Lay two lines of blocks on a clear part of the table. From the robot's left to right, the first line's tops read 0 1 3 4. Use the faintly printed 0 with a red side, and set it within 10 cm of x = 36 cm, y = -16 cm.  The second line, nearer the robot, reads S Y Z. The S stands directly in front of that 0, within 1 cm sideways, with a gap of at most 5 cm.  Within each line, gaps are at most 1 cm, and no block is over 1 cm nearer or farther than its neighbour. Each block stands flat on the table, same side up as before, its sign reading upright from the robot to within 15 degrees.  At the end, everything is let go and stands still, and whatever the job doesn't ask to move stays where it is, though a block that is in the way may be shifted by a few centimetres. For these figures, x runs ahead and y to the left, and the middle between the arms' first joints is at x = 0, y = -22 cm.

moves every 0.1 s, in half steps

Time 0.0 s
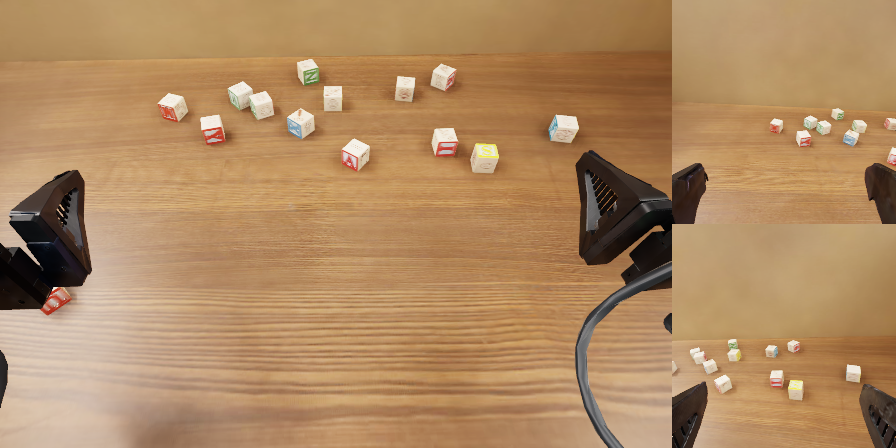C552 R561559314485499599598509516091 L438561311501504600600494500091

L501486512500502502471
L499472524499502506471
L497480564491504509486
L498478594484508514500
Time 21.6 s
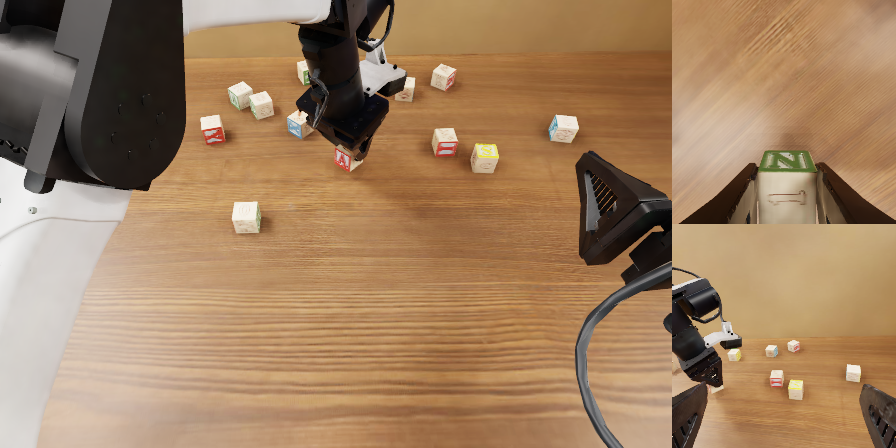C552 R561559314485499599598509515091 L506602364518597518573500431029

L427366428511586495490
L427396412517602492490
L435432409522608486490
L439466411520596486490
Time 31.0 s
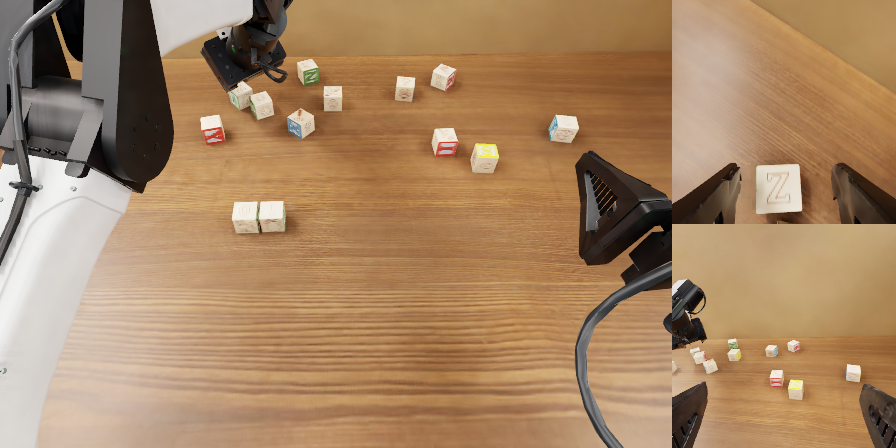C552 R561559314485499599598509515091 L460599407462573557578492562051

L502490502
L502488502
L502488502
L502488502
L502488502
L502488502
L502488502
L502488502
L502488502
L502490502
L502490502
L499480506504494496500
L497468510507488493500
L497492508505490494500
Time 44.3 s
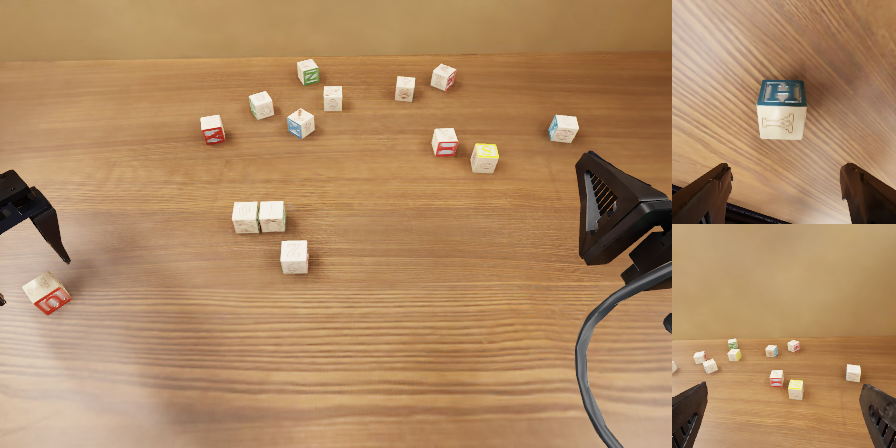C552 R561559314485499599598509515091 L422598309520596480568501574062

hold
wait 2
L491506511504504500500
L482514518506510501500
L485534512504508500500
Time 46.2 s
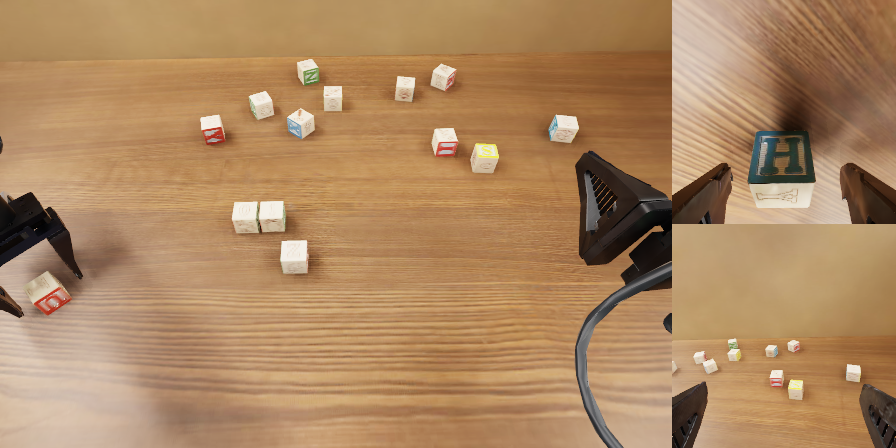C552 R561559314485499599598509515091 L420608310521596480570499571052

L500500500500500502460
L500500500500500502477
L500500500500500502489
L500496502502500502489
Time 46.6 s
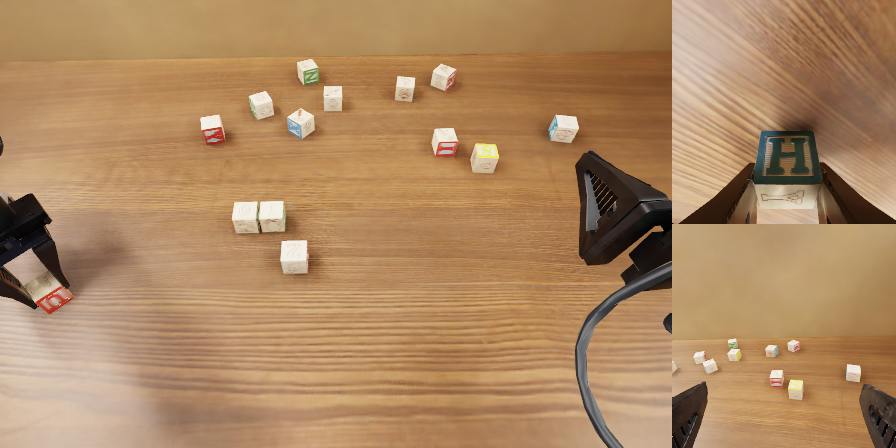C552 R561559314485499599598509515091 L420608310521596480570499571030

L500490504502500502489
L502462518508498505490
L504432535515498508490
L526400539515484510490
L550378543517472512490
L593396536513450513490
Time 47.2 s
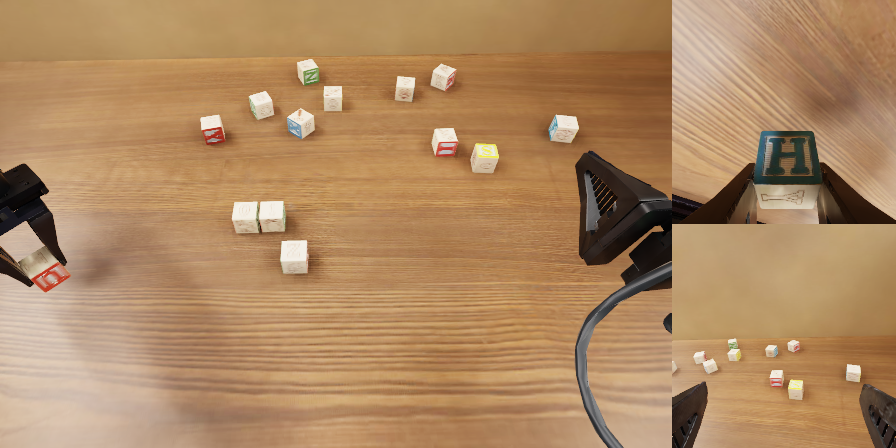C552 R561559314485499599598509515091 L425596313518597484566500575030

L626422527511432511490
L654450524508418503490
L669472520504410496490
L671502518495408493490
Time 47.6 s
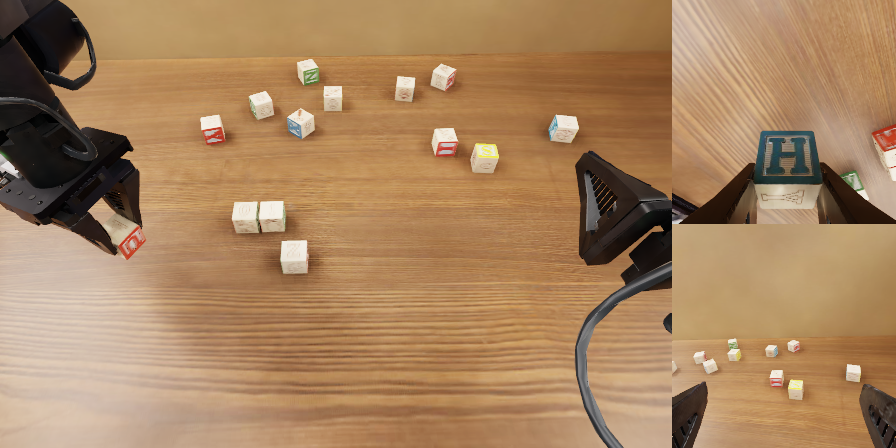C552 R561559314485499599598509515091 L449590318517598494542498591030

L672524512485408490490
L658516523488416485490
L647506534492426481490
L608500527496448485490
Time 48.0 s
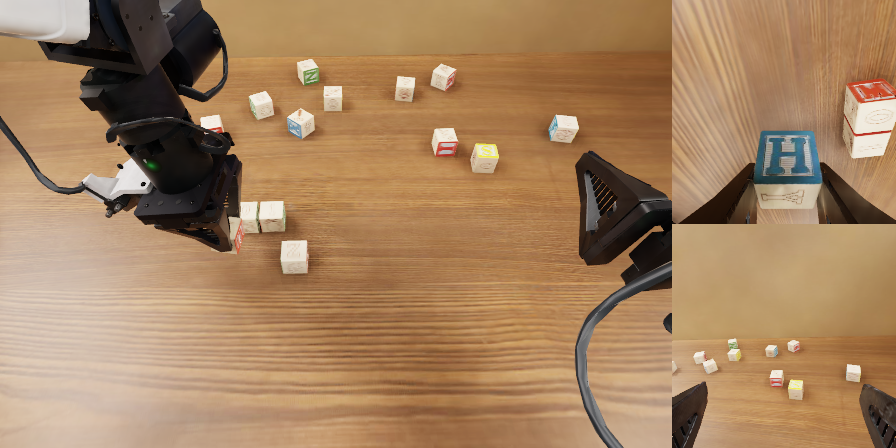C552 R561559314485499599598509515091 L474594321523597499509498600030

L580494525499466488490
L540514504495482493490
L517536490492492497490
L497542492492492499490
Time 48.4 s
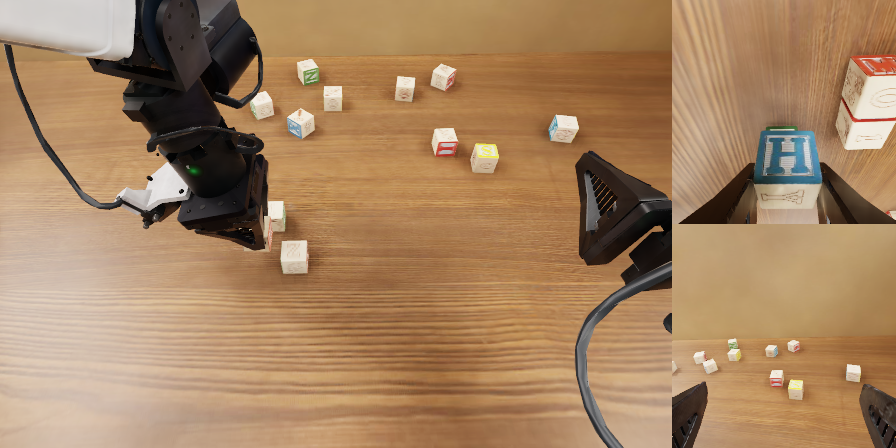C552 R561559314485499599598509515091 L479598323525597501500499600030

L483542494492490501490
L488530499496492500490
L492520501498492498490
L498512498
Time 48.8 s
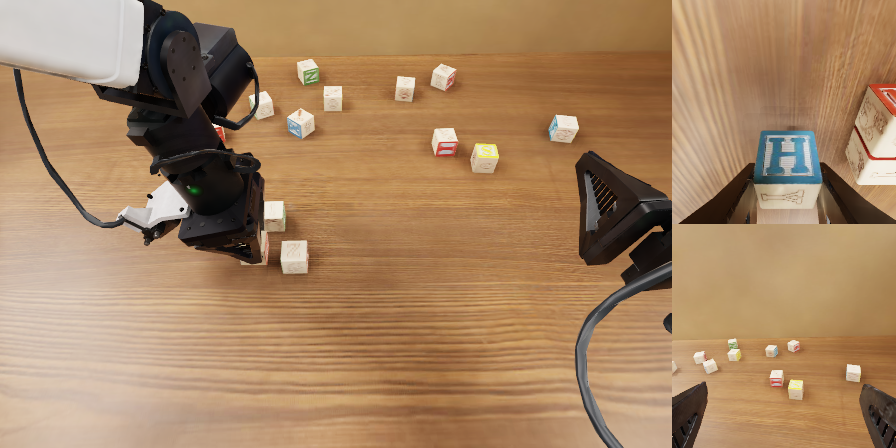C552 R561559314485499599598509515091 L478603322525597501498500600030

L500506498
L500504498
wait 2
L506508499
L514514497
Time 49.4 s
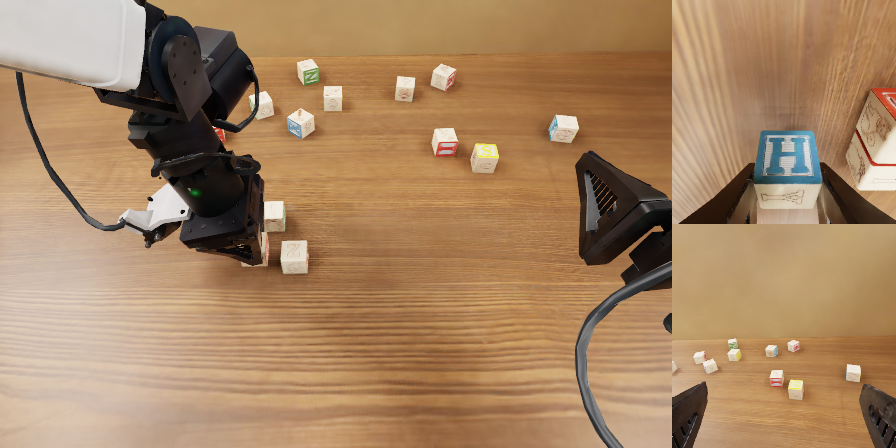C552 R561559314485499599598509515091 L478604323525597501496500600030

L519516494
L523516490
L521512490
L521510490
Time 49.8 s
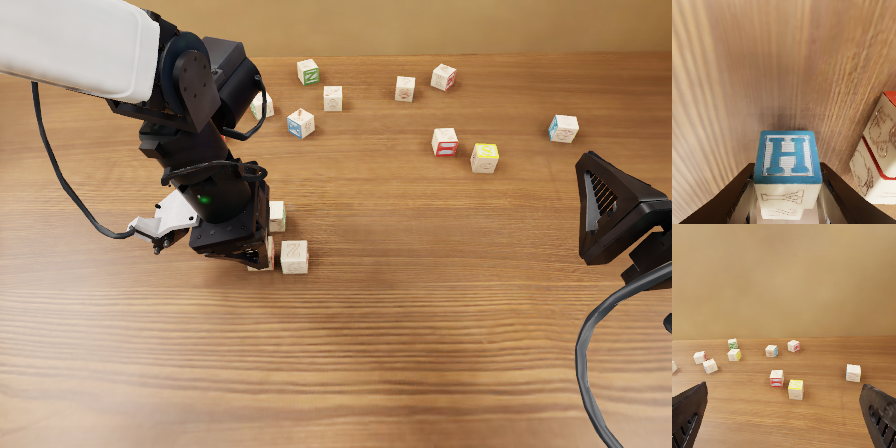C552 R561559314485499599598509515091 L479606323525597501494501600030

L515506492
L513504493
L511502493
L511502493
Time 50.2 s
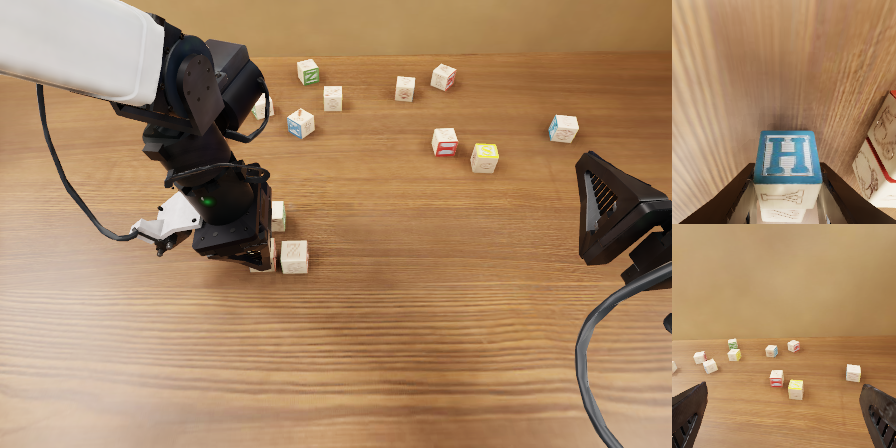C552 R561559314485499599598509515091 L480607322525597501494501600030

L511502493
L511502493
L509500495
L504500498
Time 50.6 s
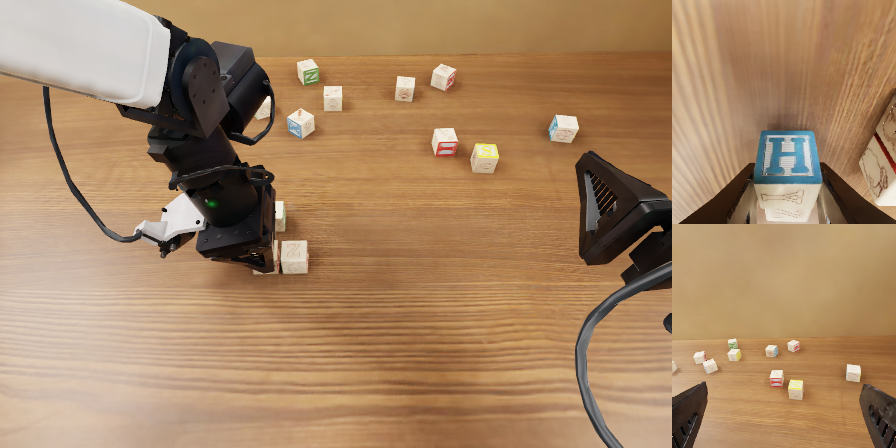C552 R561559314485499599598509515091 L481607322525597500495501600030

hold
hold
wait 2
R507480507499504512470 L502500500500502500534
R512462515498508522470 L502502500500502500534
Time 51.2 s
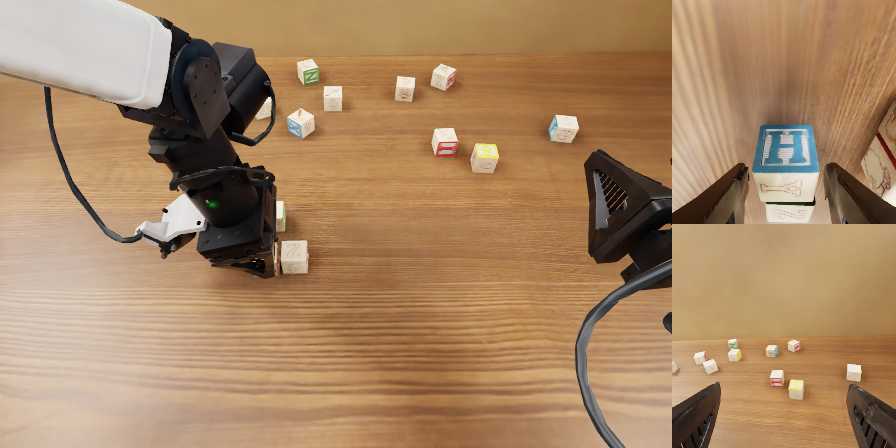C552 R561559315485500599598511515069 L481607322525597500495502600052

R526472543481516542486 L502496502500500500520
R537488564466524557500 L502490504
R545522587446532571500 L506448517508500497500
R550536596439542578500 L511408531517500494500
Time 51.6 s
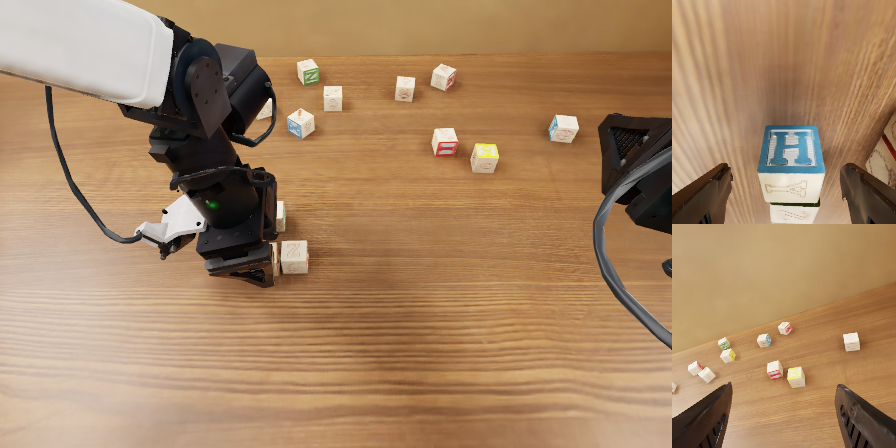C552 R567561325494523597592538496062 L481606321525597498495503600062

R552530602444550577500 L502378536519496494500
R552528602448556573500 L490360535521494492500
R552524600453564565500 L458362516517486494500
R552524600455568560500 L433370503515478496500
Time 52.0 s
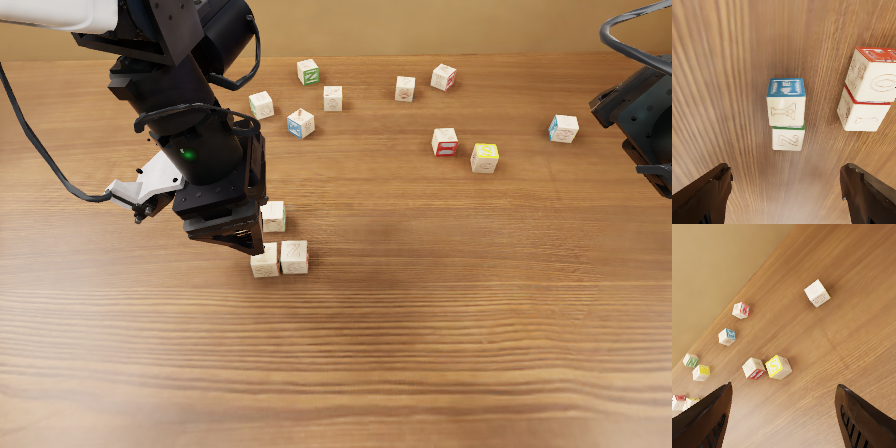C552 R574571341505558581567558454062 L478589321526597501492501600062

R552516602460574552500 L398408471508468499500
R549520604461578546500 L381442445504460500500
R552522602464582536500 L369474430500452502500
R551524604465584530500 L367492430498448502500
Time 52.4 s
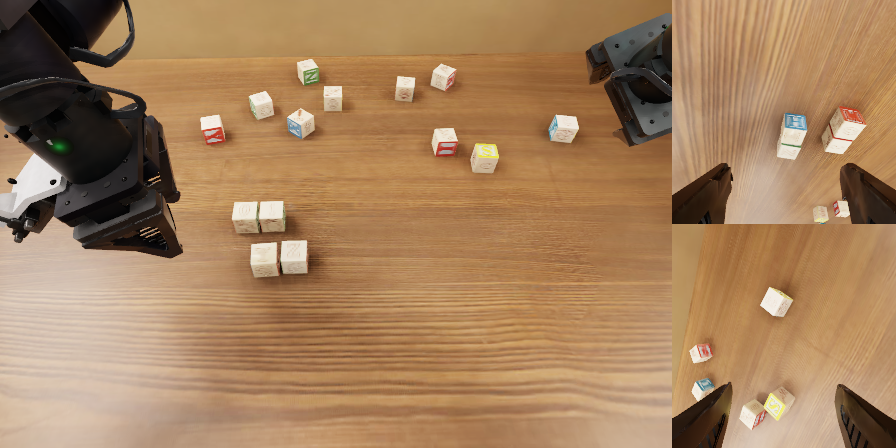C552 R582578357516582554530548418062 L459581313525596507469501595062

R550524602468584521500 L368494438502442502500
R549526604468584513500 L370496438504436502500
R544530595474574503500 L381494443504438502500
R539532589478564498500 L393494446502442502500
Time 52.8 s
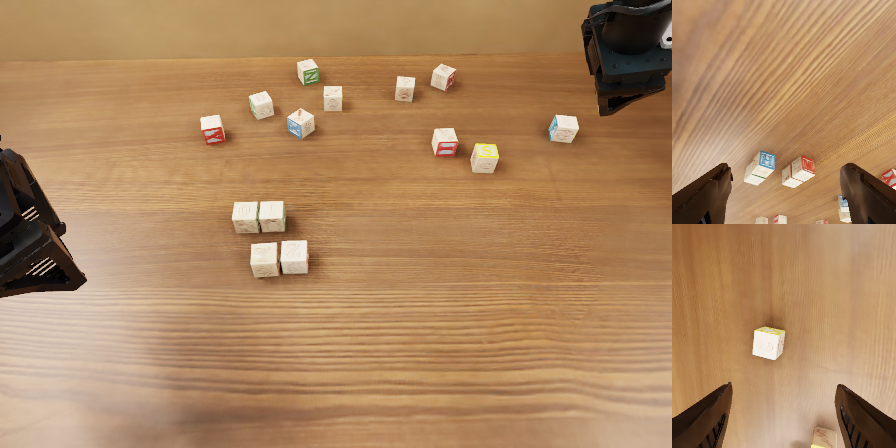C552 R589584372524594523492526404062 L438581304521596516438500578062

R528528563486544495500 L422496460500456502500
R519524550493530493500 L447496468500470502500
R509538527495516493500 L469516491500484502500
R504558519498506496500 L477536506498492502500
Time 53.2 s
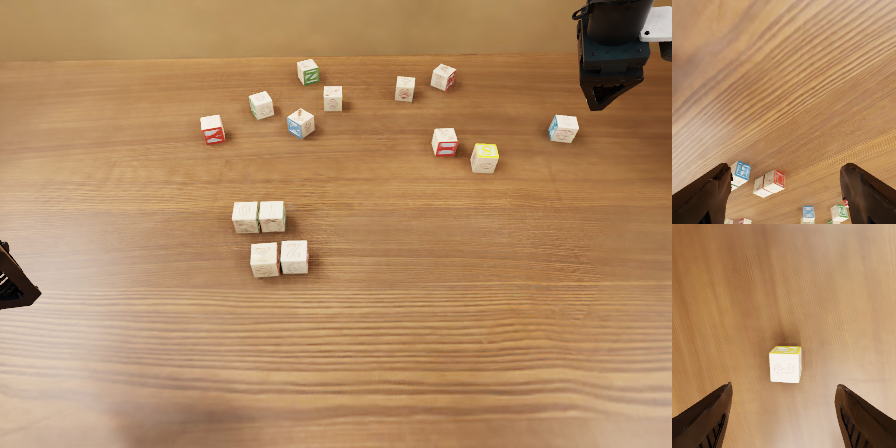C552 R592589379528595514478521405062 L430582301519596519426501567062

R501556508 L493538507498500502500
R498550496492500497500 L506530501496506502500
R499536494492500497500 L506512497
R499532494492500497500 L502504498
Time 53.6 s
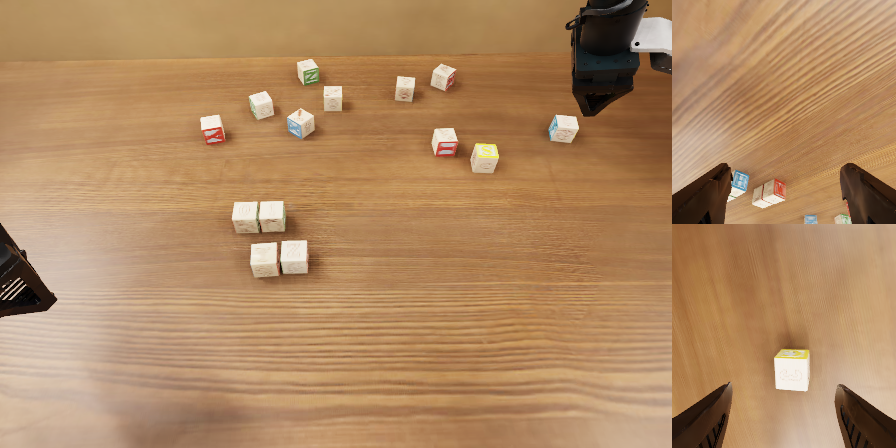C552 R592592381528595515478522405062 L430587301519597517427503568062

R499530492492500497500 L496502498
R499530492492500497500 L496502498
R499530492492500497500 L496502498
R499528494492500497500 L496502498
R499524494494500497500 L496500498
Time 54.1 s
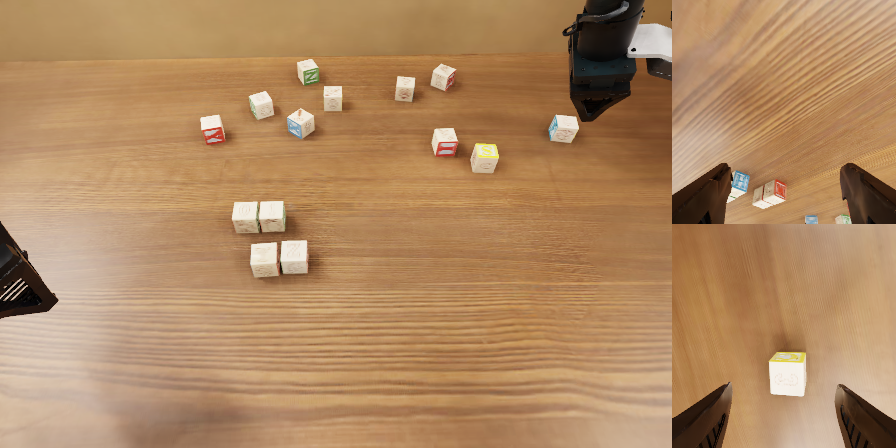C552 R592595380528595513478519404062 L431587301519597517427503569062

R498514496
hold
hold
hold
